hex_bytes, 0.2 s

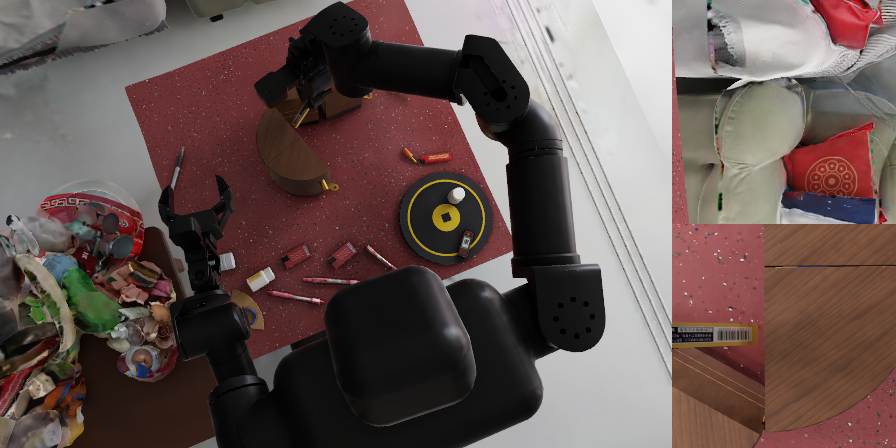R -58 1099 420, -8 99 -8, -64 1 76, 12. L -295 1077 244, -21 27 94, 98 -1 22, 94. Camera 1349, 0 99 13, 100 0 0

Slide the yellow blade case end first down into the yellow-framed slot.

8137EF82F7FF800815FFF800800800800800800000
